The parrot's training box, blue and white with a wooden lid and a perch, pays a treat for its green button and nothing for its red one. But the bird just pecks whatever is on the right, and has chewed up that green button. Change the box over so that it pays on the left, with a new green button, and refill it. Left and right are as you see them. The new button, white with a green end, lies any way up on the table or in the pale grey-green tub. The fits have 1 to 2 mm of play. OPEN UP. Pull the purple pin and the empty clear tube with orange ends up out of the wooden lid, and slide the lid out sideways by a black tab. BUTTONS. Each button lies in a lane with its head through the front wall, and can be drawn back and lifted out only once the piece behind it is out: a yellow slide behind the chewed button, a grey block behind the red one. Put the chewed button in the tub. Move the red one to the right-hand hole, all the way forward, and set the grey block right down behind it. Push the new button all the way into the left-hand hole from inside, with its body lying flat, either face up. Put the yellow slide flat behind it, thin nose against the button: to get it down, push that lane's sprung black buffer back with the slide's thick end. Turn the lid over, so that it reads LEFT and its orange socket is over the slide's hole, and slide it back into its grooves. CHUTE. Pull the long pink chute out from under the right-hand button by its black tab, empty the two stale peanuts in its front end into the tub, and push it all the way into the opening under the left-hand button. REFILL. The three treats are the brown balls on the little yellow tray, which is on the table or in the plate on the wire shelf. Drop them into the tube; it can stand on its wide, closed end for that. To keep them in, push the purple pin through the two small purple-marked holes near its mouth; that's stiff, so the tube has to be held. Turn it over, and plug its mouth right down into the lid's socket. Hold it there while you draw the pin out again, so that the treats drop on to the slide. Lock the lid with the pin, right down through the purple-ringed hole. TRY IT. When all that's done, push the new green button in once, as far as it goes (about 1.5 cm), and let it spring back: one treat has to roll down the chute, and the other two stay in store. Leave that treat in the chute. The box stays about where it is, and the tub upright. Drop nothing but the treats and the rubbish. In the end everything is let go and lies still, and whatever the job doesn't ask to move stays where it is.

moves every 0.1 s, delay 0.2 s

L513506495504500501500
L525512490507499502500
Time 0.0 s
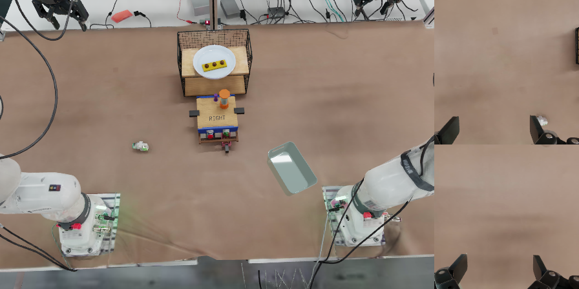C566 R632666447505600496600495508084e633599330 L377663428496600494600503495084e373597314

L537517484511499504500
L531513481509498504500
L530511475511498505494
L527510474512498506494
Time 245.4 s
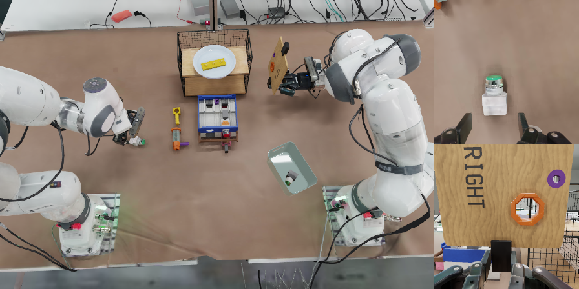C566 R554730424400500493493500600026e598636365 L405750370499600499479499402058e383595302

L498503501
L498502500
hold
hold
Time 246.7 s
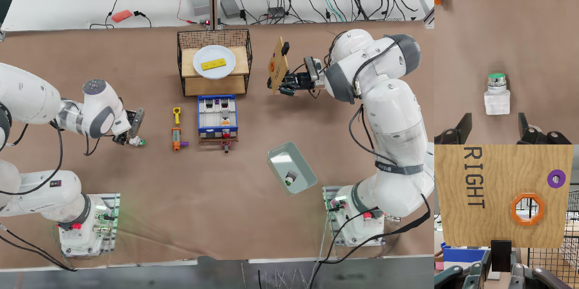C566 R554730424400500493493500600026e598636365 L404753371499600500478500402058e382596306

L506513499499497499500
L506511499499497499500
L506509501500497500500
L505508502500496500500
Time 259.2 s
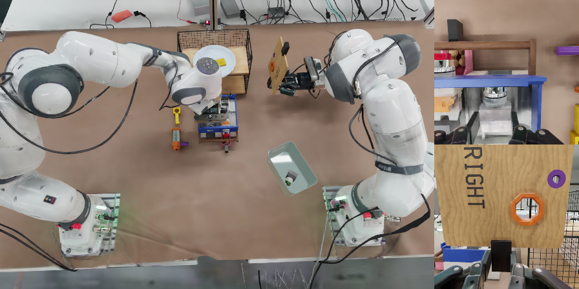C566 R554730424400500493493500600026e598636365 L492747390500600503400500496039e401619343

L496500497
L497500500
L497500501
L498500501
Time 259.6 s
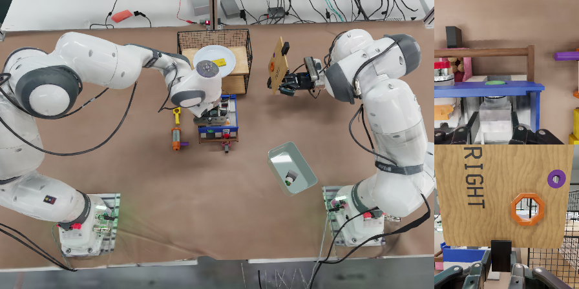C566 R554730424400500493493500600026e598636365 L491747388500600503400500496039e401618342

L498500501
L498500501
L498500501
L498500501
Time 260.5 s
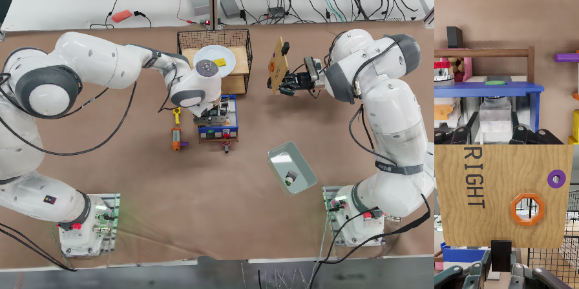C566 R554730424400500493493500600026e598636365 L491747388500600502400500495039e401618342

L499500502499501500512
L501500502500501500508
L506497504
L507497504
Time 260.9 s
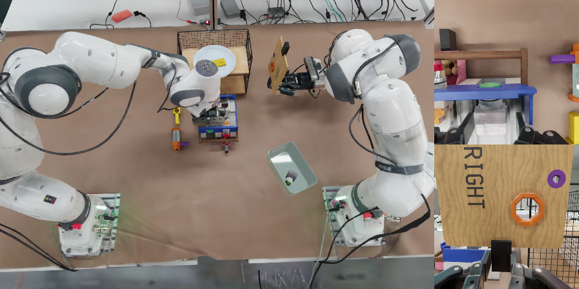C566 R554730424400500493493500600026e598636365 L489748387498600500400498496051e401618342

L506497504
L506497504
L506497504
L505498504
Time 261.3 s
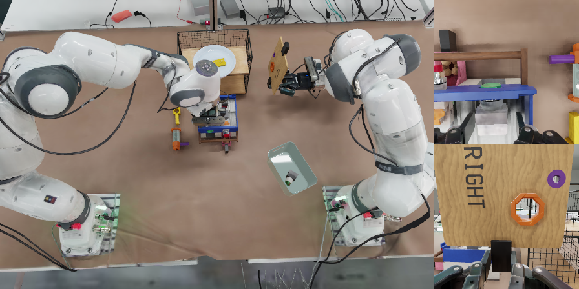C566 R554730424400500493493500600026e598636365 L489748387498600500400498497051e401618342

L504499503
L503501509500499499500
L502503515
L501504521499498499500
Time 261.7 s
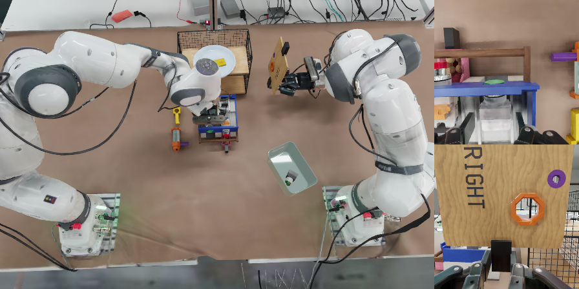C566 R554730424400500493493500600026e598636365 L490747388499600501400499496051e401618342

L500507525
L500509519
L500510511
L501509504
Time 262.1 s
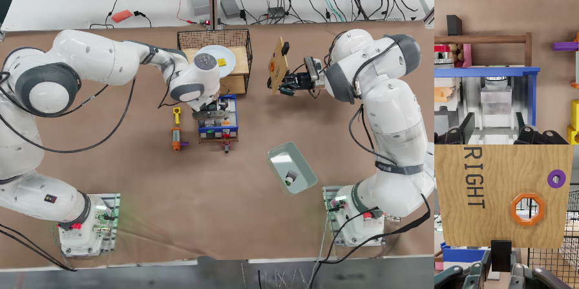C566 R554730424400500493493500600026e598636365 L490746393501600502400501495051e400618344

L501507500498499502466
L500505500499499502466
L500505500499499502467
L501504500499500501482
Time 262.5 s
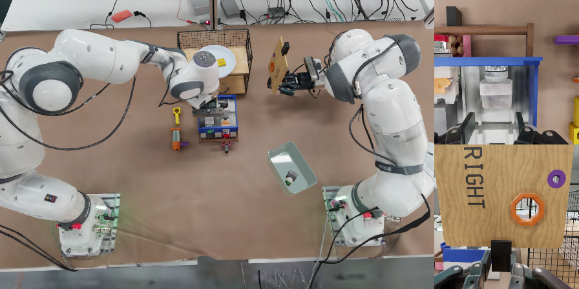C566 R554730424400500493493500600026e598636365 L490747395501600501400501495043e400620345

L501504499
L501503500
hold
hold
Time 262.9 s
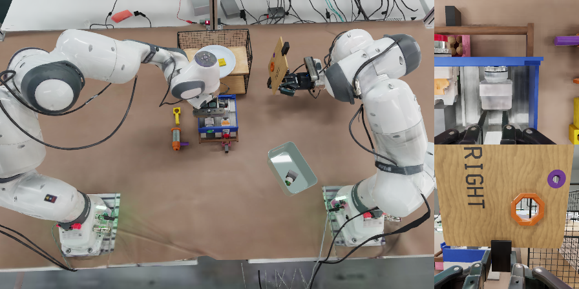C566 R554730424400500493493500600026e598636365 L490748395500600500400500495017e400621346

hold
hold
hold
hold
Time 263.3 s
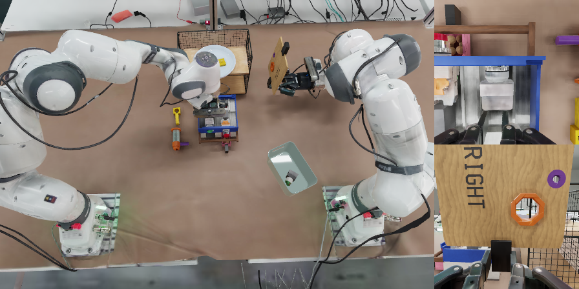C566 R554730424400500493493500600026e598636365 L491748395500600500400500494017e401621346

L499499495
L499499490
L499499487
L498499485
L497499485
L495499484
L494498484
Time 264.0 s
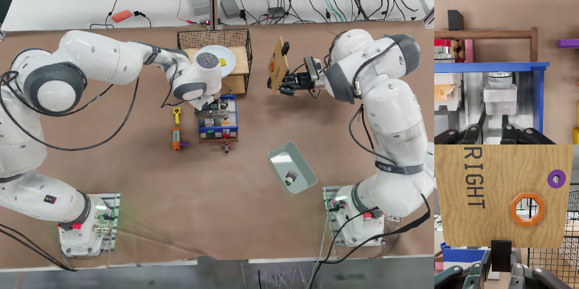C566 R554730424400500493493500600026e598636365 L492748393500600499400500495017e401621346

L494498482
L494498482
L494498482
L494498482
L494498482
L493499482
L492500483
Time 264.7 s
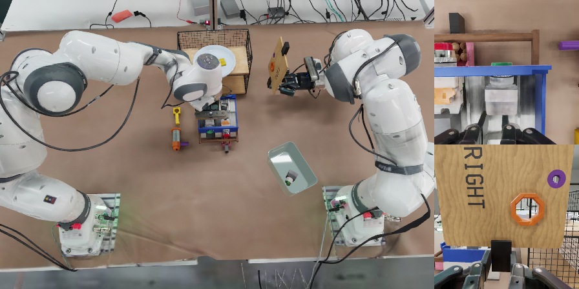C566 R554730424400500493493500600026e598636365 L492748393501600499400501496017e402621345

L492501487
L493502492
L495502501
L497501507
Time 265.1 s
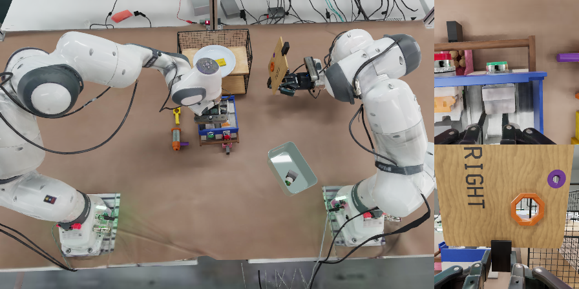C566 R554730424400500493493500600026e598636365 L492748387500600500400500495017e401619343

L499500509
L500500508
L501500507
L503500505
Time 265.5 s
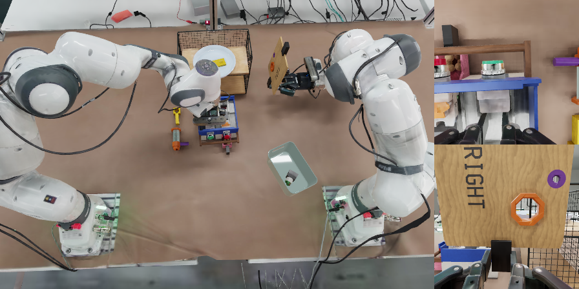C566 R554730424400500493493500600026e598636365 L490748387500600499400500494017e401618343

L504500503
L504500503
L504500502
L504500502
L503501502
L503501501
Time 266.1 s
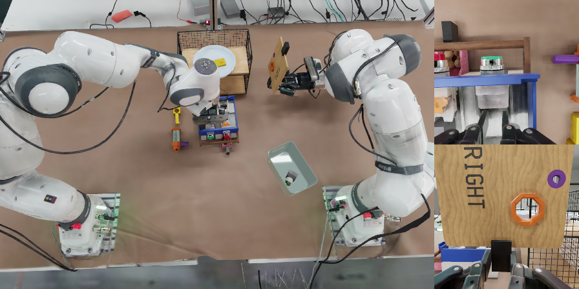C566 R554730424400500493493500600026e598636365 L490748388500600500400500494017e400618343

L502502500
L502502500
L501503499
L501503500
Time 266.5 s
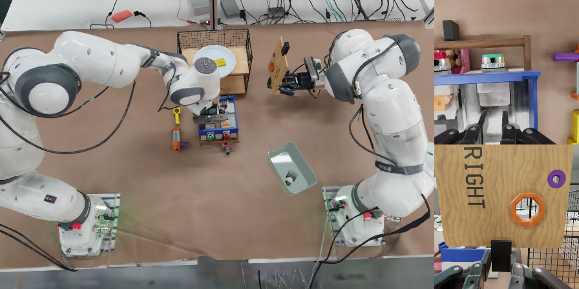C566 R554730424400500493493500600026e598636365 L490747388500600500400500494017e400618343

L501503500
L501503500
L501502501
hold
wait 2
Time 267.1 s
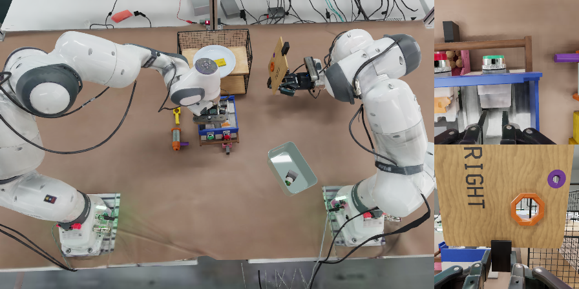C566 R554730424400500493493500600026e598636365 L491748388500600500400500495017e401618343

hold
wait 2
L498477500
L498455500
L485442506501499501506
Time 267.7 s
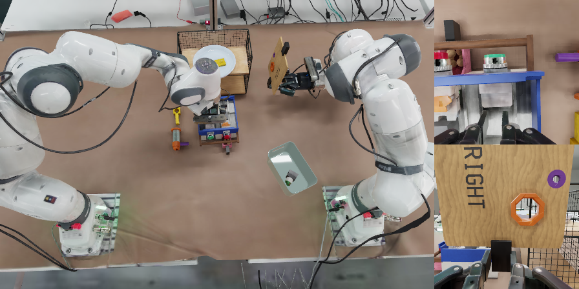C566 R554730424400500493493500600026e598636365 L491748388501600500400501495017e400618343

L469434512503499501506
L454449517505498501518
L444468519505498502512
L440486515505498502511
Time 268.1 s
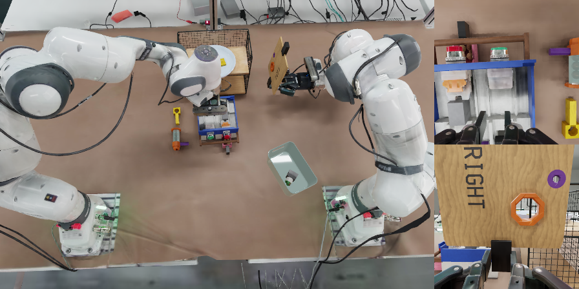C566 R554730424400500493493500600026e598636365 L491735392501600501400501495023e398614340

L441497511504498501513
L445500511505498500512
L446499513505498500512
L446501514506498500507
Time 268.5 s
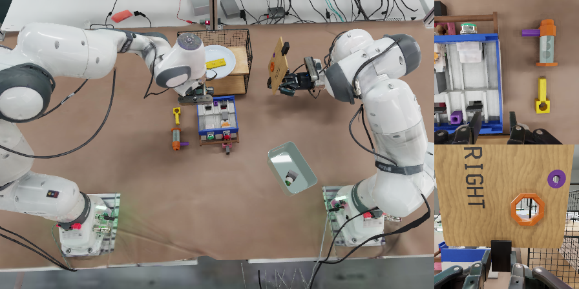C566 R554730424400500493493500600026e598636365 L477730400499600505400499493040e392609335

L446503516507498500506
L446506515507498500505
L453517511508499501500
L462525507508499501500
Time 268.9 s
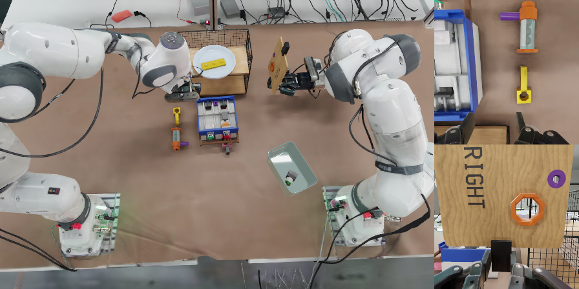C566 R554730424400500493493500600026e598636365 L464732406500600508400500491052e388606333

L470530503508499501500
L480525499506498501500
L489524497504498500500
L496522496503498499500
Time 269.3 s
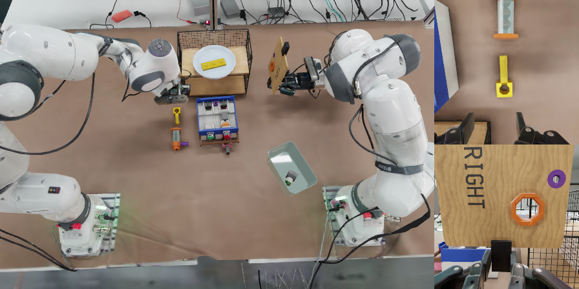C566 R554730424400500493493500600026e598636365 L453739410498599514400499492052e386606333

L498521496503498499500
L498520496502498499500
L498517496
L498515497
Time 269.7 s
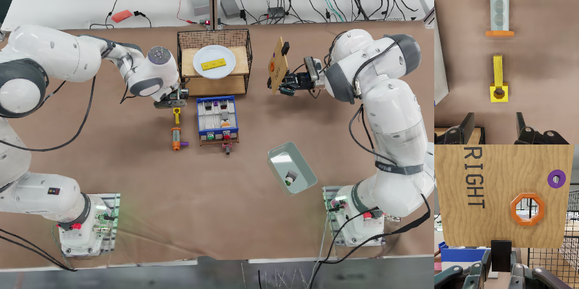C566 R554730424400500493493500600026e598636365 L452745410498599515400499491052e386608336

L499513498503498499500
L499512498503498499500
L500512498
L500509498
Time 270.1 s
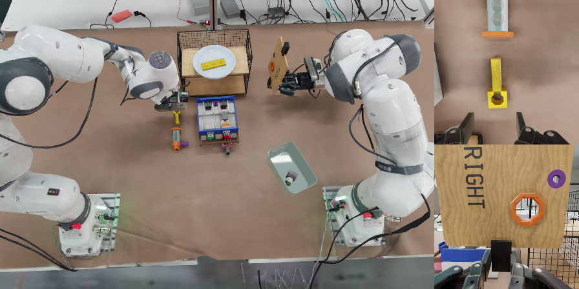C566 R554730424400500493493500600026e598636365 L451749410497599515400499491052e387610338

L500506498
L500503499
hold
hold
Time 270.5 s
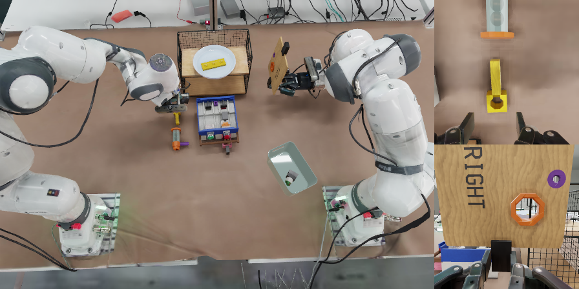C566 R554730424400500493493500600026e598636365 L451751410497599515400499491052e387611339

hold
L500502498
L499502497
L498502496
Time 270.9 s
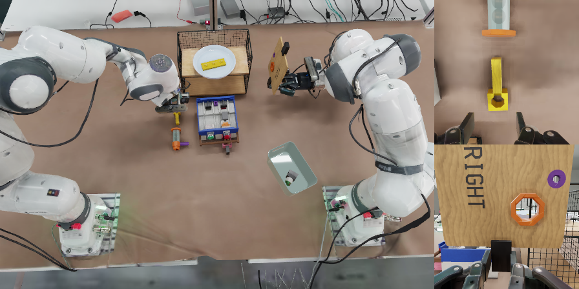C566 R554730424400500493493500600026e598636365 L452751410498599517400499490052e387611340

L498501497
L498500498
L498499499
L499498500
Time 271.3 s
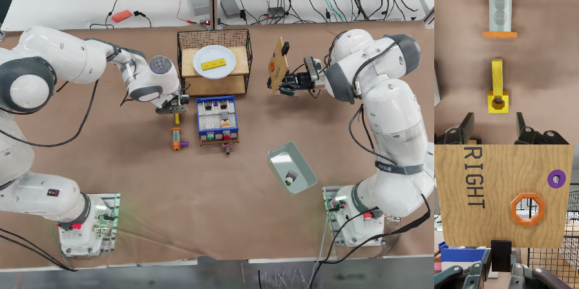C566 R554730424400500493493500600026e598636365 L452752410498598517401500490052e387611340

L499498500
L499505500
L499511501
L499511500
L501515500
L502516500
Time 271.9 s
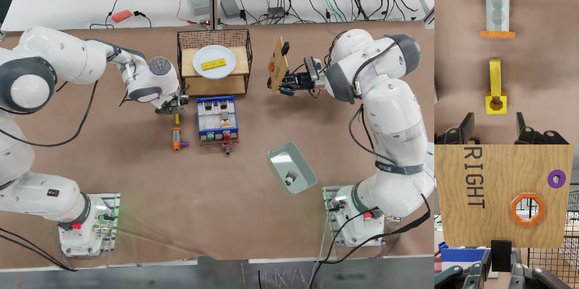C566 R554730424400500493493500600026e598636365 L451753410498598518401500490052e388611340

L503516501
L503513502
L504511503499499500500
L504511504
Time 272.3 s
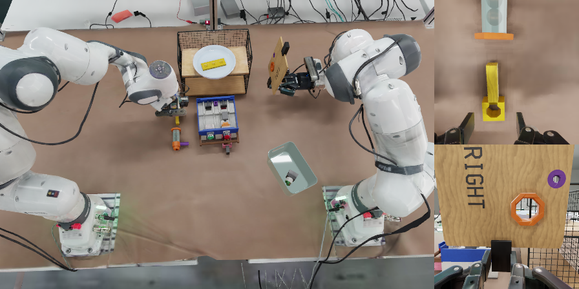C566 R554730424400500493493500600026e598636365 L450756409498598518401500490052e388612342

L505511505
L506512506
L506511507
L506508507
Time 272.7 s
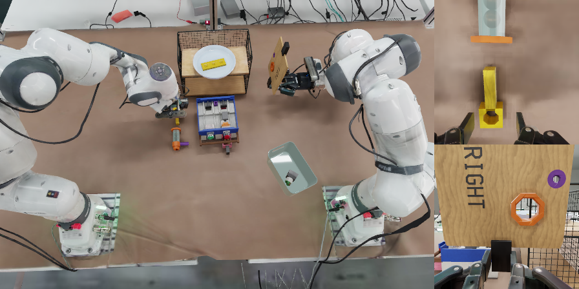C566 R554730424400500493493500600026e598636365 L450759408497598517401499489052e389614343

L507506508
L506504508
L506503507
L506503507
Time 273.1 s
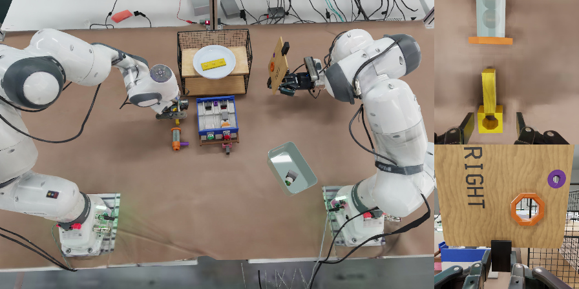C566 R554730424400500493493500600026e598636365 L450760408498599517401499489052e389615344

L505503506
L504503504500499500460
L502502502500499500460
L500501501500499501460
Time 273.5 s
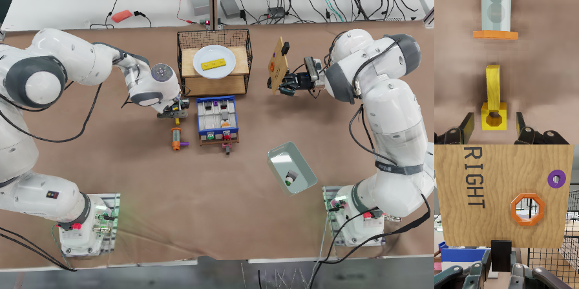C566 R554730424400500493493500600026e598636365 L451761410498598517401500489052e390615345

L498499500500500501464
L497499499500500501469
L497499499500500501469
L497499499500500501469
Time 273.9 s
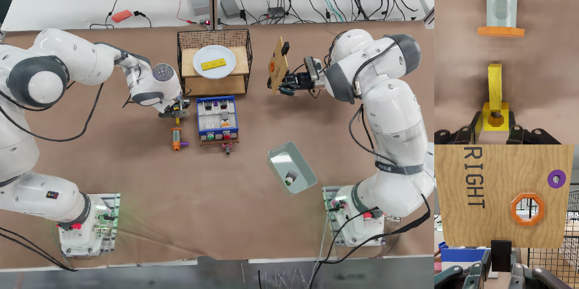C566 R554730424400500493493500600026e598636365 L452761410498598517401500488032e390616345

L497499499
L497499499
L498499499
L498499499
L498499498
L498499498
L498499498
L498499498
L498499498
L498499498
L498499498
L498499498
L499499498
L499499498
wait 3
L500476498
L501453498499500500490
L504431498497500499490
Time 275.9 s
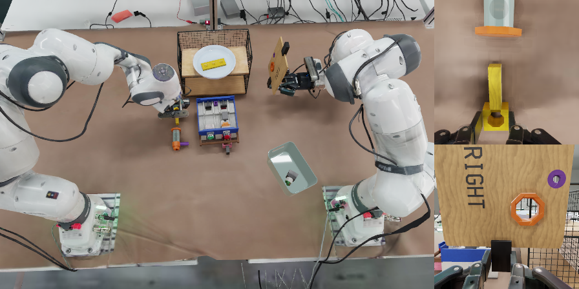C566 R554730424400500493493500600026e598636365 L451761410497598517401499488032e390615345

L505417499495501498490
L506412498494502498490
L507415496494503498490
L521424492493503497490
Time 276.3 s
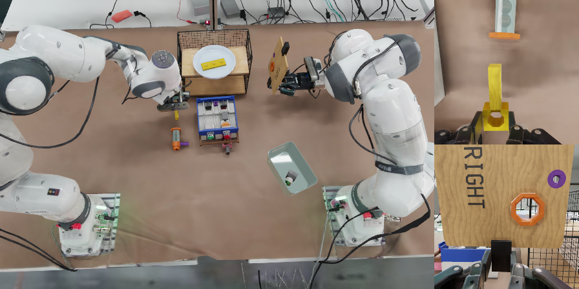C566 R554730424400500493493500600026e598636365 L452745410496599514401498487032e387609337

L536430490493503496490
L550450489493503495490
L558466489493503494490
L561480489492502494490
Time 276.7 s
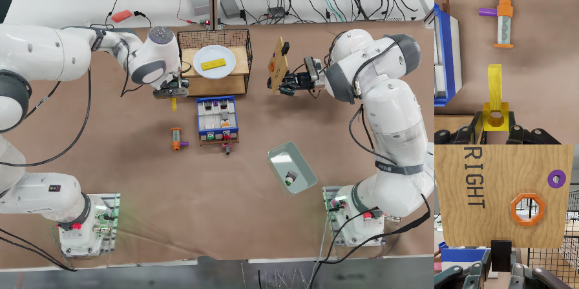C566 R554730424400500493493500600026e598636365 L455723406494599510401495487032e386602325

L550490494492501493490
L554499494491500493490
L557505494490500493490
L564507492490499493490
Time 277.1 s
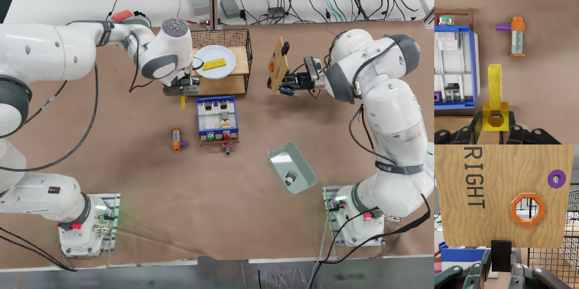C566 R554730424400500493493500600026e598636365 L465716402493599508401494490032e388602324

L555506496491499493490
L550516499492500494490
L542524503493500494490
L538529505493500495490
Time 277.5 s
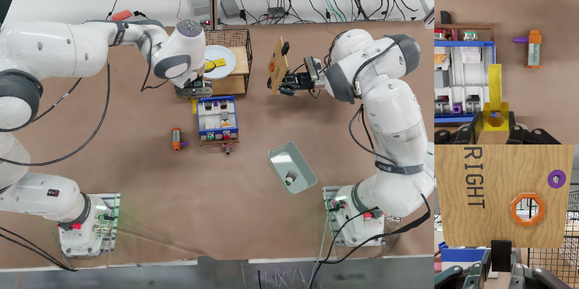C566 R554730424400500493493500600026e598636365 L477718397495600503401495490032e391605330

L534526508494500495490
L529525510496500495490
L525522512498500495490
L522519513499499495490
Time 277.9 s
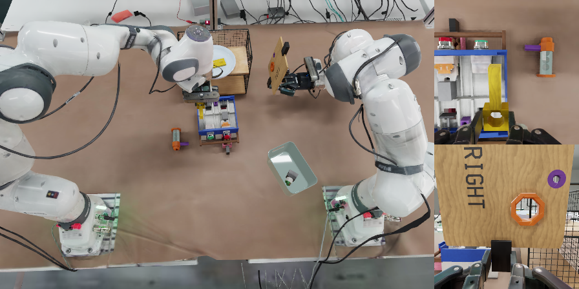C566 R554730424400500493493500600026e598636365 L482725395496600498401495490032e394610336

L521516513499499495490
L521513513499499495490
L521512513499500495490
L521512513500500494490
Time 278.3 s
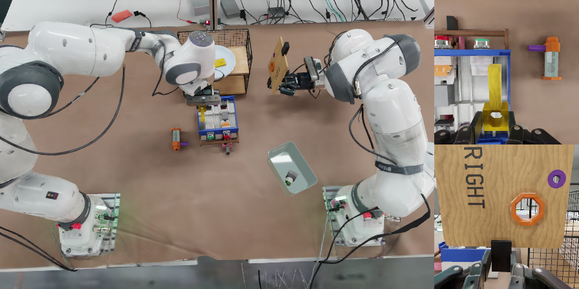C566 R554730424400500493493500600026e598636365 L483730395495600497401495490032e395612339

L521513512500500494490
L520513512499500494490
L519511511499500495490
L519508511499500495490
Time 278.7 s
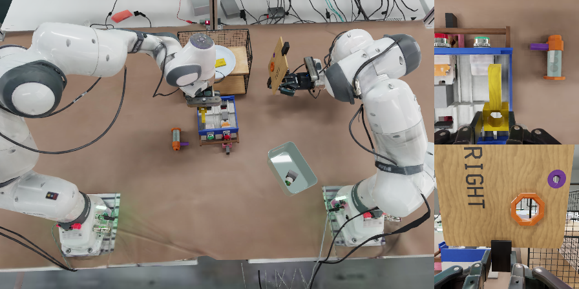C566 R554730424400500493493500600026e598636365 L484733395496600497401495490032e396614340

L519505511500499495490
L520504512500499495490
L519503512500499495490
L519503512500500495490
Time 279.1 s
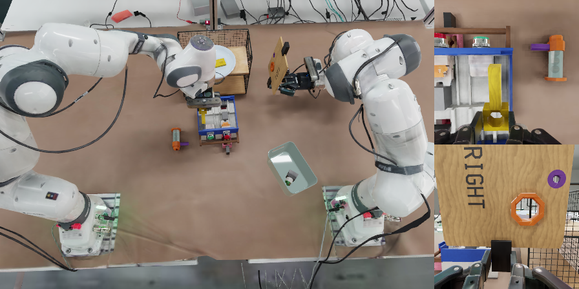C566 R554730424400500493493500600026e598636365 L484734395495600496401495490032e396614341

L517503510499500495490
L512504507499500497490
L507503504
L503501502
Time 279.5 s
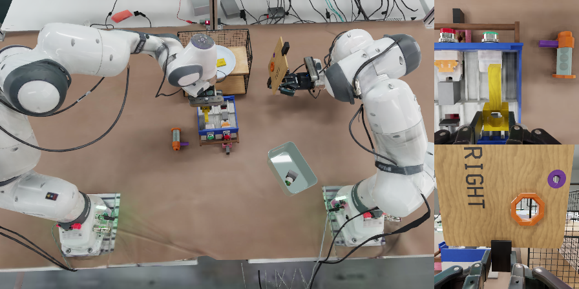C566 R554730424400500493493500600026e598636365 L487735398499600497401499489032e397616342

hold
L499497499
L497497499
L497497499
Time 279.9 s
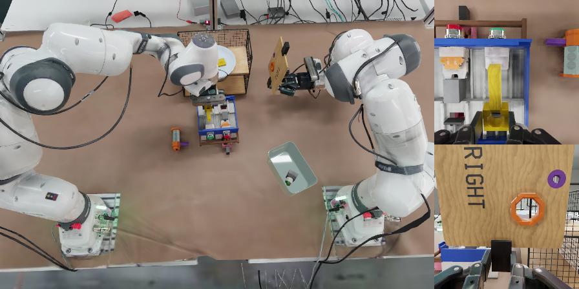C566 R554730424400500493493500600026e598636365 L489736399500600496401500489032e397618344

L496497499
L496497499
L496497499
L496497499
L496497499
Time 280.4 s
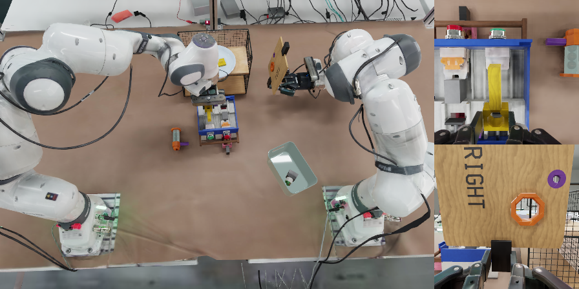C566 R554730424400500493493500600026e598636365 L489736399500600496401500490032e397618344

L496504499
L496511499
L496518498
L497522497
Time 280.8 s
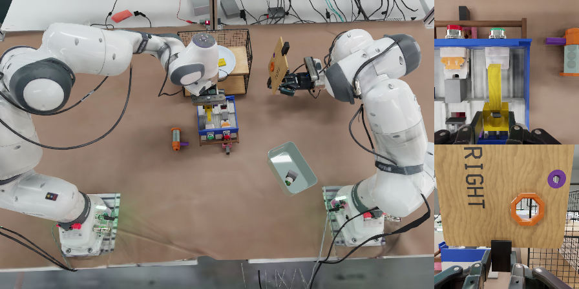C566 R554730424400500493493500600026e598636365 L489736399500600496401500490032e397618344

L500521497
L503517497
L505514497
L506512498
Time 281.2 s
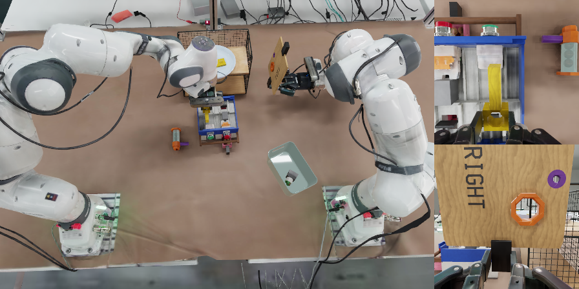C566 R554730424400500493493500600026e598636365 L487738399498600497400498491032e397618344

L506511498
L506511502
L506511505
L505511507
L506509510
